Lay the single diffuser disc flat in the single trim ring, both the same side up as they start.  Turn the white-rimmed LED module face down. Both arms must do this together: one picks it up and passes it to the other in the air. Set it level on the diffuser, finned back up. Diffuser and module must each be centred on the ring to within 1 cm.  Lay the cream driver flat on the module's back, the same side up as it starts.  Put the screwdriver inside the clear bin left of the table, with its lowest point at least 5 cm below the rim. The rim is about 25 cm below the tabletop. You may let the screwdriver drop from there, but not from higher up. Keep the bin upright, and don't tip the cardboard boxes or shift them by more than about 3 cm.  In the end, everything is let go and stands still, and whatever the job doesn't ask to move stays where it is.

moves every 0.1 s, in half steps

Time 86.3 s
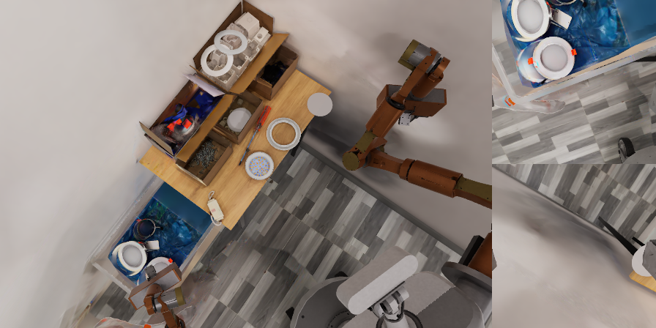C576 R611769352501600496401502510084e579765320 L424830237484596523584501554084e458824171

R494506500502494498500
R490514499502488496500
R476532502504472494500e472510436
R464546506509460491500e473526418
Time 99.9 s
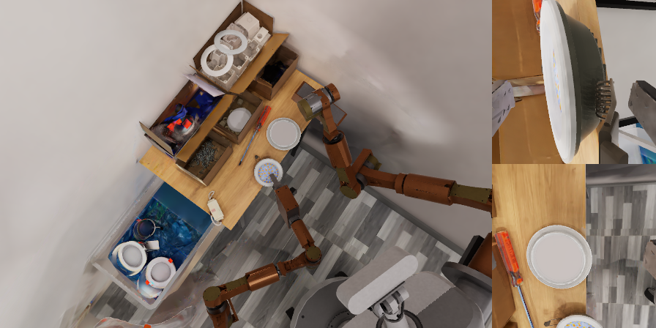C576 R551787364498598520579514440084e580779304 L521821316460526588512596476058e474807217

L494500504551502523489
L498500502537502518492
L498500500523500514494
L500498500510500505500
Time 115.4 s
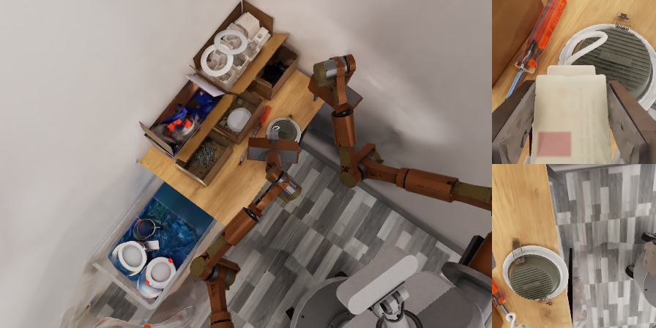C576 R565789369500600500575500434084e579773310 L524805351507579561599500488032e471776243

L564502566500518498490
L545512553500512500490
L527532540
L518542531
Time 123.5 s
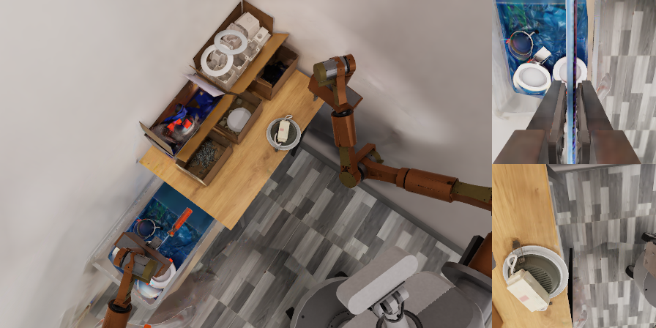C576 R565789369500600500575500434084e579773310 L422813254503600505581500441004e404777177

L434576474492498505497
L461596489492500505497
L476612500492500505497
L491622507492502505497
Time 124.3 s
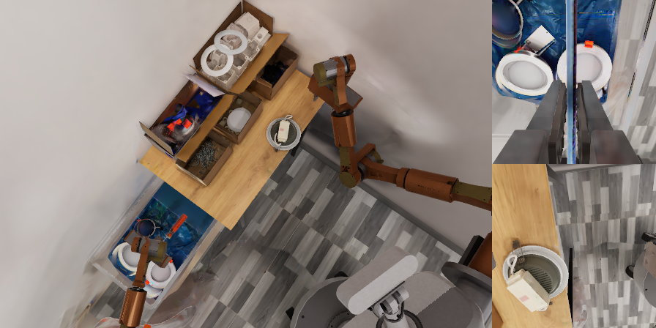C576 R565789369500600500575500434084e579773310 L413860256495600493582500442004e413790176

L505622514494502504497
L503604508
L504586504496500502497
L502578502
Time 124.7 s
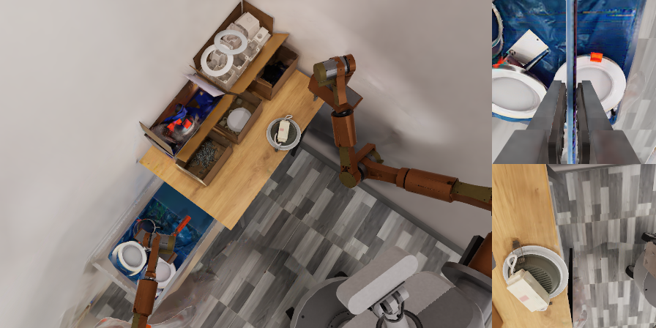C576 R565789369500600500575500434084e579773310 L413882257493599490582500442004e420796181

L504576502
L502558500
L502542498
L502520500
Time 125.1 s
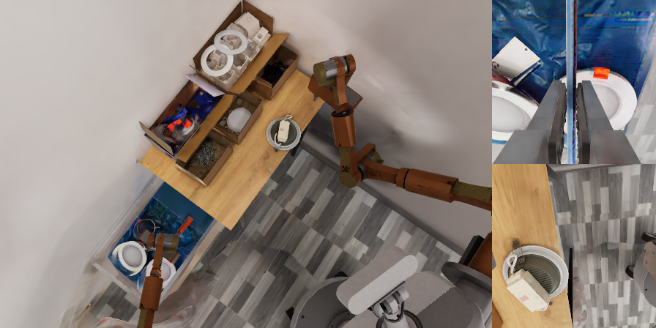C576 R565789369500600500575500434084e579773310 L414893257493599489582500443004e424799183

L502504500
hold
hold
L500500500500502500540
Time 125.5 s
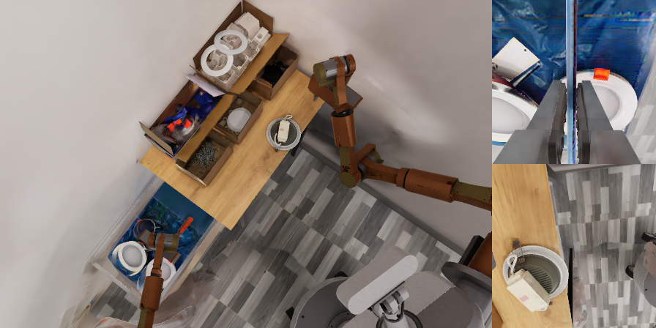C576 R565789369500600500575500434084e579773310 L414893257493599489582500442012e424800183

L500500500500502500540
L500500500500500498526
hold
hold
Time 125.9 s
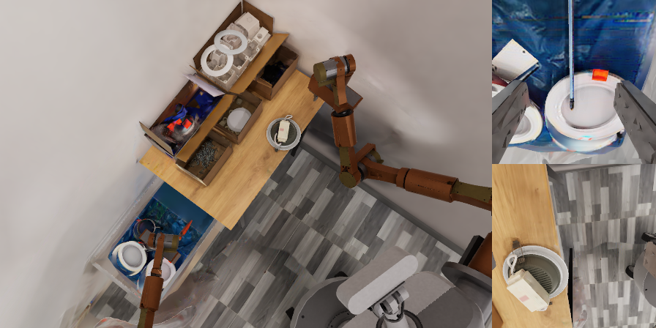C576 R565789369500600500575500434084e579773310 L414893257493599489581499442045e424800183

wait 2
L502488500
L502478498
L502452494
L503428490
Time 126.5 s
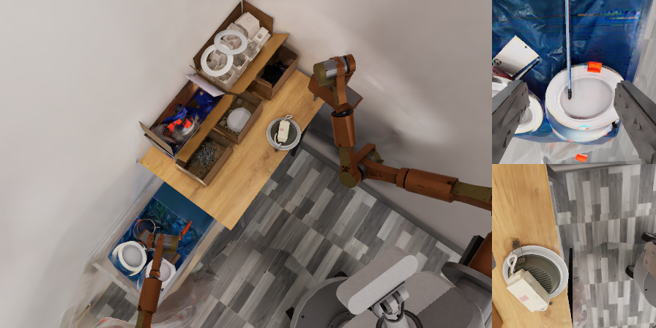C576 R565789369500600500575500434084e579773310 L415886256493599489581499441045e422798181

L503414490
L503408488
L503406488
L503406490
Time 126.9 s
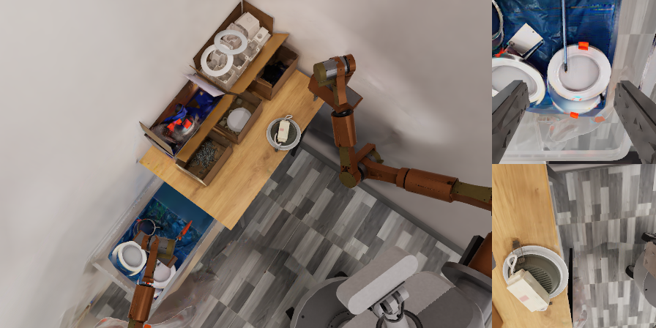C576 R565789369500600500575500434084e579773310 L416869254493599489581499441045e417793178

L505412492e486486493
L503418492e490490495
L502442494
L500464496
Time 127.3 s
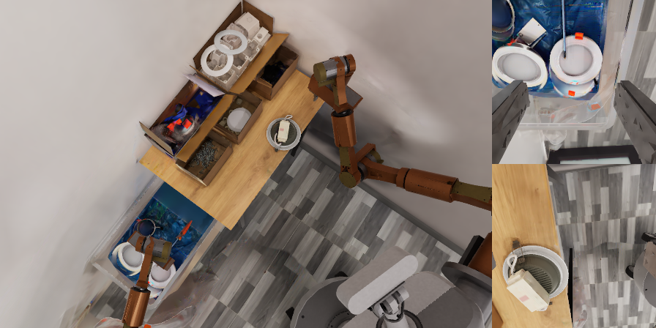C576 R565789369500600500575500434084e579773310 L417852252493599489581499441045e414791177

L500484498
hold
hold
hold
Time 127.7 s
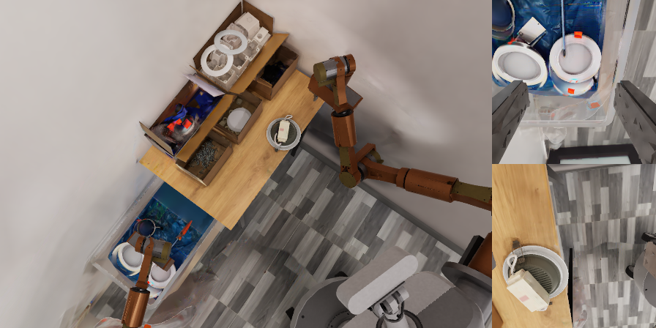C576 R565789369500600500575500434084e579773310 L417851252493599489581499441045e413790177

hold
hold
hold
hold
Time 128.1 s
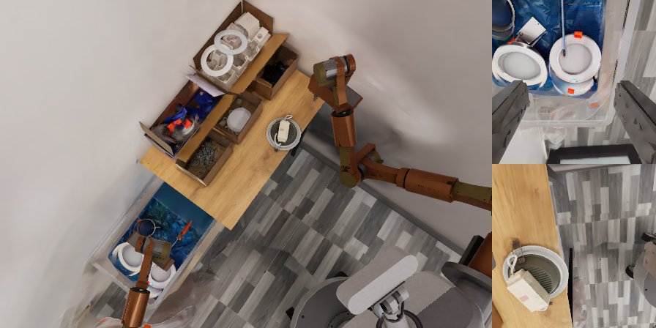C576 R565789369500600500575500434084e579773310 L417851252493599489581499441045e413790177

hold
hold
hold
hold
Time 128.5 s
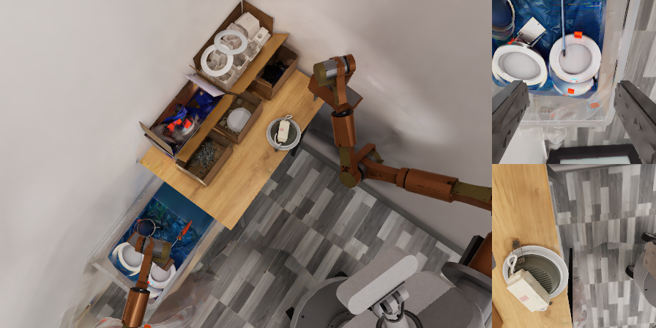C576 R565789369500600500575500434084e579773310 L417851252493599489581499441045e413790177

hold
hold
hold
hold
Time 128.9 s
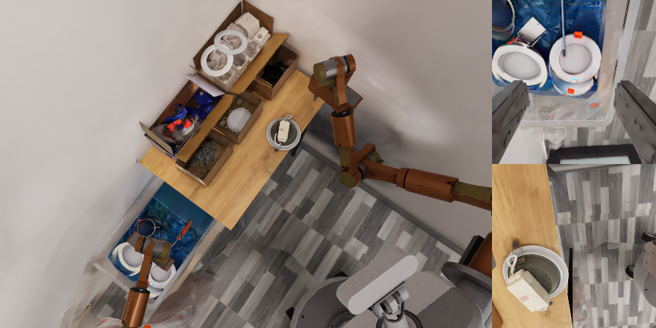C576 R565789369500600500575500434084e579773310 L417851252493599489581499441045e413790177

done
